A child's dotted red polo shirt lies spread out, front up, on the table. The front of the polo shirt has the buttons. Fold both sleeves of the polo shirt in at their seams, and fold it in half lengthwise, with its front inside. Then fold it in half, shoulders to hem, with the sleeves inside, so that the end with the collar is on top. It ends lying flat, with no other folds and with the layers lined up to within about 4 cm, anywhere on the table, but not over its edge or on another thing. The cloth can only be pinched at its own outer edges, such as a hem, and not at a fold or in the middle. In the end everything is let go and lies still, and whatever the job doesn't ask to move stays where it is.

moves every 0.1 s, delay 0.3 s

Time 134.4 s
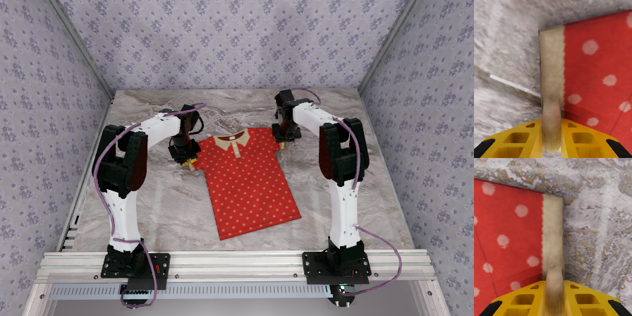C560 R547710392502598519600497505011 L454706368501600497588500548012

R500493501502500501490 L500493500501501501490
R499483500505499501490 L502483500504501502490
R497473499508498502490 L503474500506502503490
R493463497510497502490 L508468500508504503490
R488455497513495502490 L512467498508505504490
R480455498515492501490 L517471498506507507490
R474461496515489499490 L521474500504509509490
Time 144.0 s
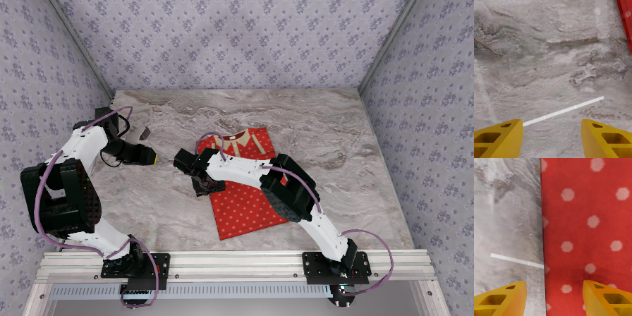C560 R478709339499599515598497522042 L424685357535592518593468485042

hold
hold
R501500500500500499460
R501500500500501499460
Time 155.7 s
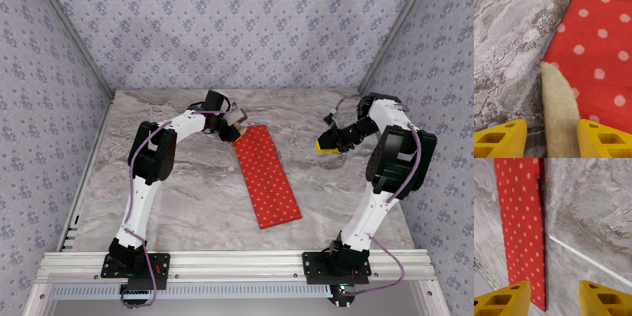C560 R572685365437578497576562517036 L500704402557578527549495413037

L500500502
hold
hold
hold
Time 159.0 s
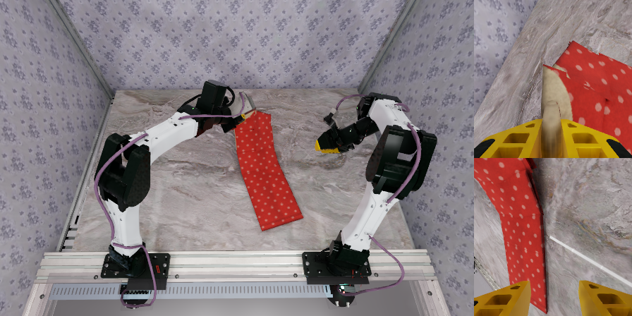C560 R572685365437578497576562518036 L504667394557562555543534417012

L497465496507500499490
L497465496507500498490
L497464496507500498490
L497464496507501498490
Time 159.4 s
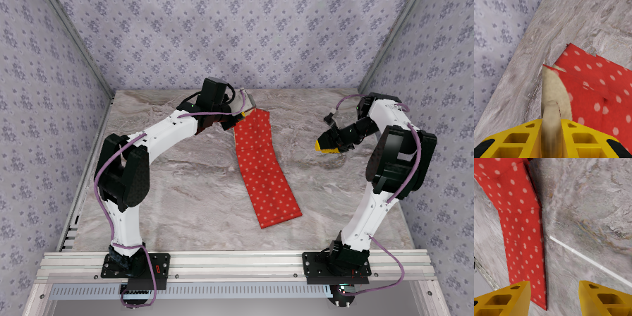C560 R572685365437578497576562518036 L504665394556562556543536417012

L498467497507501498490
L499476498505500499490
L500489500
hold
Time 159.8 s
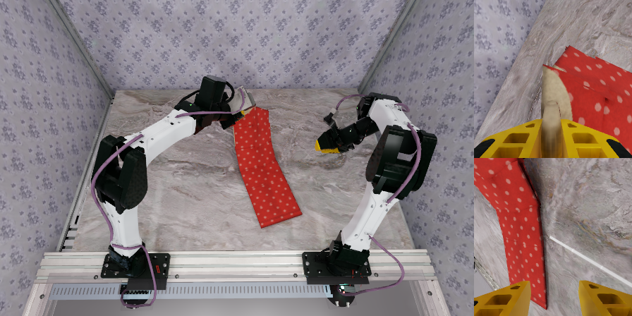C560 R572685365437578497576562518036 L503660393556560557543538418012

L499507500
L499507500
L500506500
L500505500
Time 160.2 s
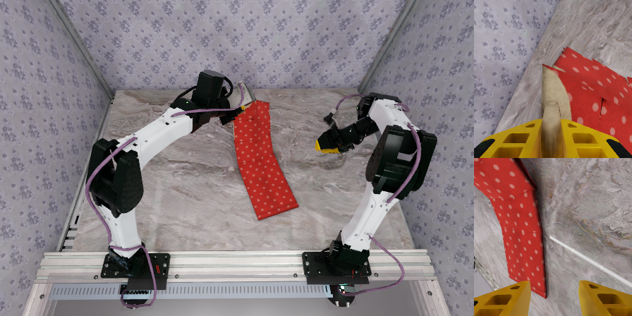C560 R572685365437578497576562518036 L504655393557557560543541420012

L500505500
L500505500
L500505500
L500505500
L500504500
L501503497501500500490
L502502494502500501490
L504499483507500502490
L507492475512500503490
L510484463520500503490
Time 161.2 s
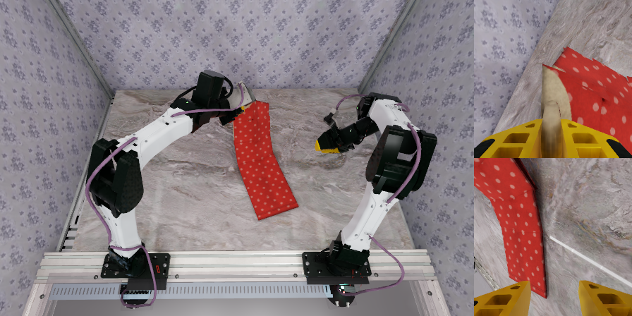C560 R572685365437578497576562518036 L503656392556558559543541420012

L512475458528499503490
L512480454534499503490
L512486454537497504490
L510493457537496504490
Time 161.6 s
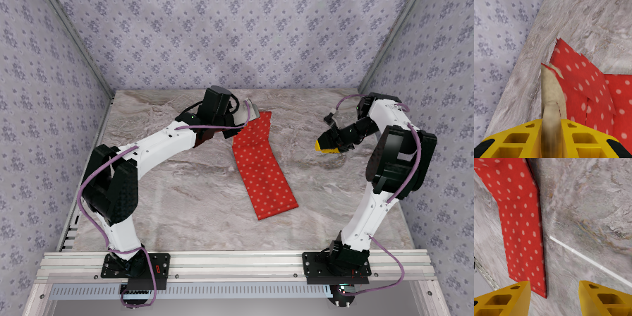C560 R572685365437578497576562518036 L506661381553558562538549421012

L509494458538495504490
L508492459534495504490
L508489459530495505490
L508492460525495506490
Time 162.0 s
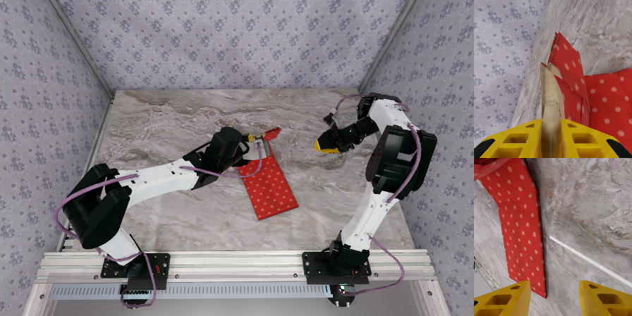C560 R572685365437578497576562518036 L512666361552544573527572437012

L508503459521495508490
L506519460516496510490
L505533461513497512490
L501538467510497511490
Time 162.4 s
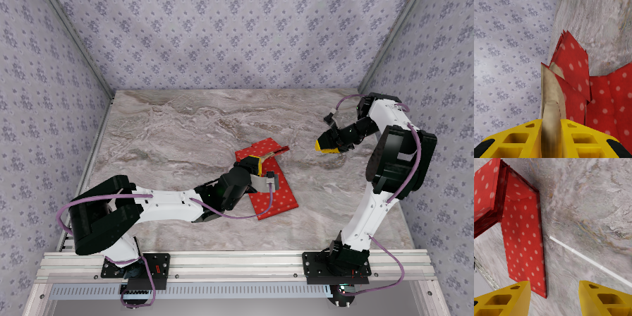C560 R572685365437578497576562518036 L518668343551528581518589458012

L500537472509497508490
L499533478507496505490
L499532482506496503490
L497529486505497502490
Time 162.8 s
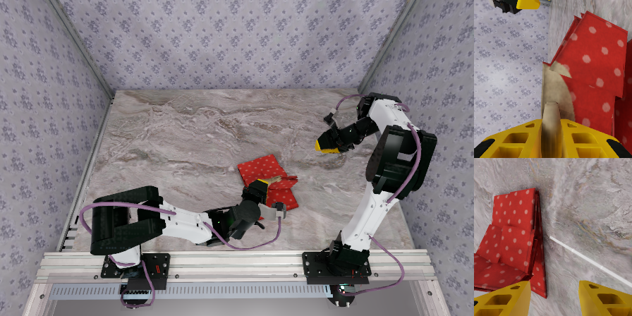C560 R572685365437578497576562518036 L523680327550525583504595469012

L496527489504497501490
L496522491503497500490
L496518492502497500490
L496513494
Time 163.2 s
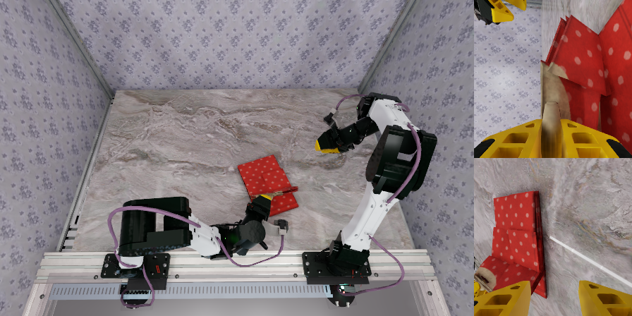C560 R572685365437578497576562518036 L525689321549524584500596473012

L496510497
L496508499
L496507500
L496506501
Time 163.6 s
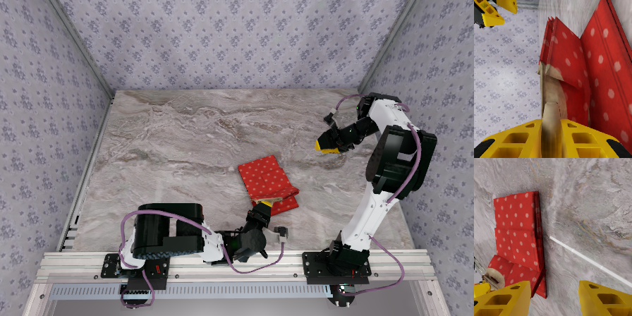C560 R572685365437578497576562518036 L526693318549522584499597475012

L496506501
L496506501
L496506500
L497504500
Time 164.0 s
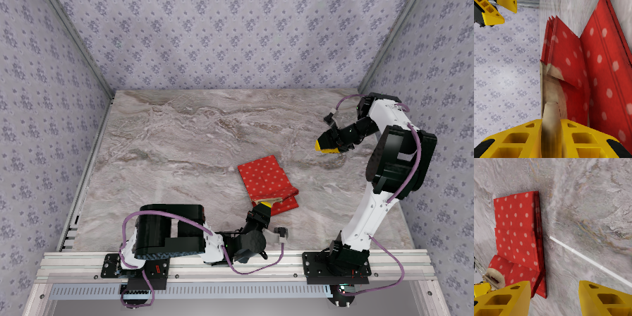C560 R572685365437578497576562518036 L525693318548522585500597475012

L498503500
L498502500
L498502500
L498502500
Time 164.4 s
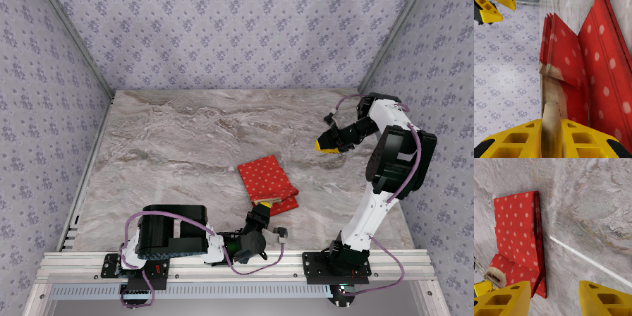C560 R572685365437578497576562518036 L525694318547521586500597476012

L498502500
hold
hold
hold
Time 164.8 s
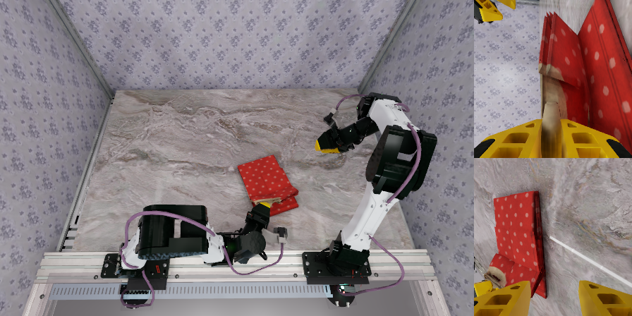C560 R572685365437578497576562518036 L525694318547521586500597475012

hold
L500500500500500500528
L500500500500500500528
L500500500500500500520
hold
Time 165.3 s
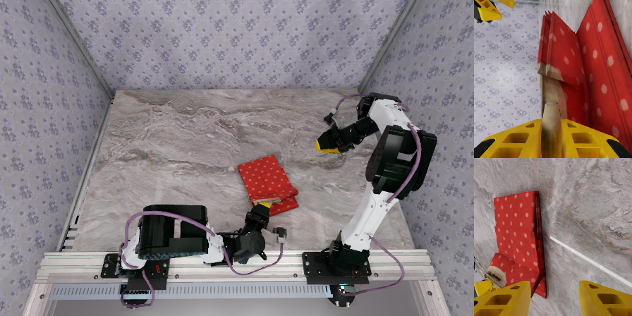C560 R572685365437578497576562518036 L524695318547522586500597475015

hold
hold
hold
hold
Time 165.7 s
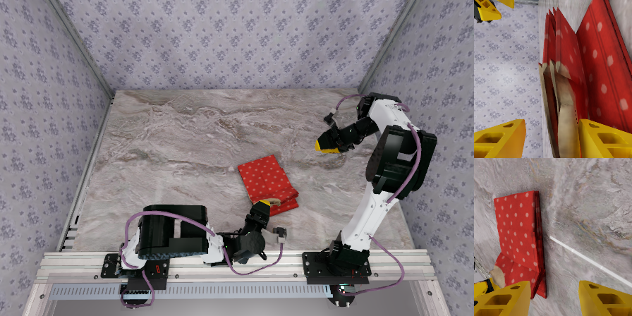C560 R572685365437578497576562518036 L524695318547522586500597475038

L500499497
L499499494
L497496486
L494493479
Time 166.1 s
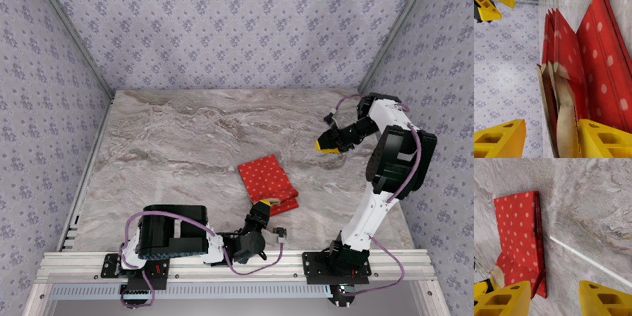C560 R572685365437578497576562518036 L524695318547522586500597475038

L491485472
L488476468
L486464469
L485460472500497499500
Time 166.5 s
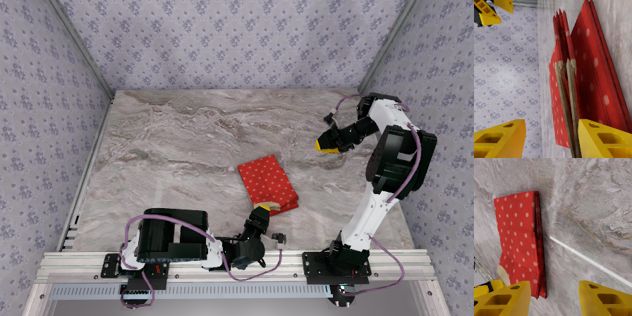C560 R572685365437578497576562518036 L524696313548522585499597475038

L483465481501497501500
L483471487501496503500
L485481494501496504500
L488486497501497504500
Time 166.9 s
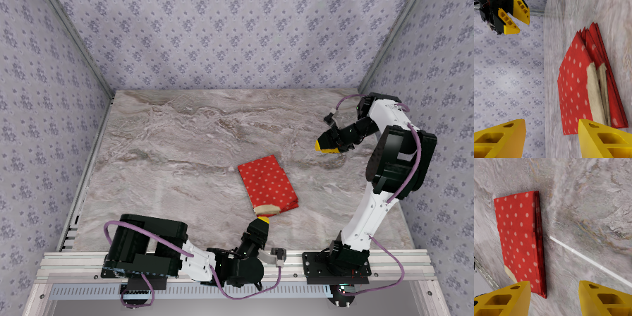C560 R572685365437578497576562518036 L522686301550521584502597475038

L493490500501498503500
L496490501
L497490501
L498489501
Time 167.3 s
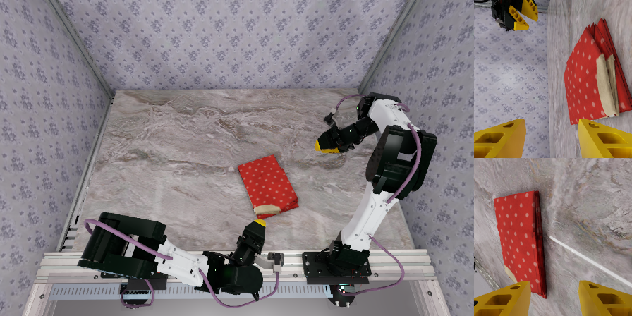C560 R572685365437578497576562518036 L518681298548521585501597475038

L498488501
L499488501
L499490500
L500494500
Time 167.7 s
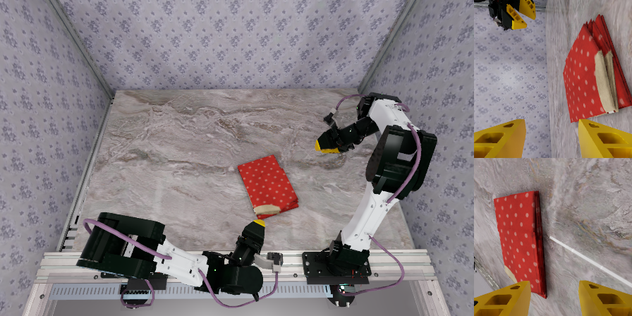C560 R572685365437578497576562518036 L518681299548522585499597476038

L501497500
L502498499
L503497499
L503497499
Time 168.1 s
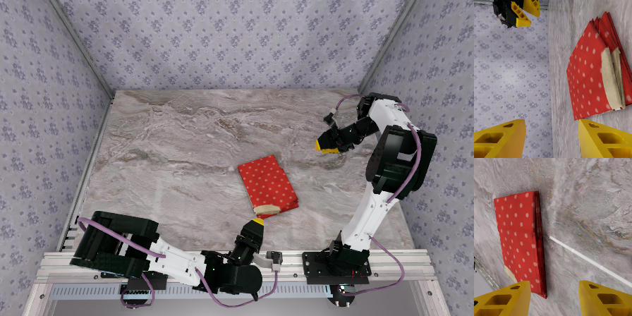C560 R572685365437578497576562518036 L517679299547521586500597476038

L502498500
hold
hold
hold
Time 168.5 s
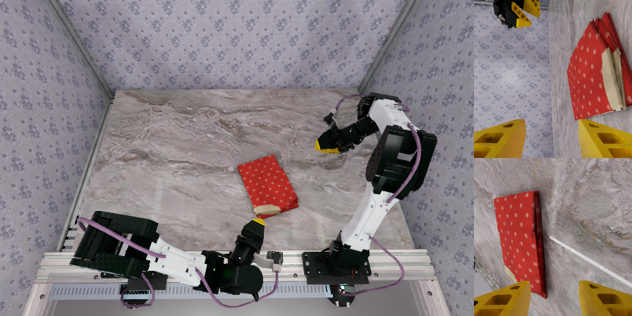C560 R572685365437578497576562518036 L517679299547521586500597476038

hold
hold
hold
hold
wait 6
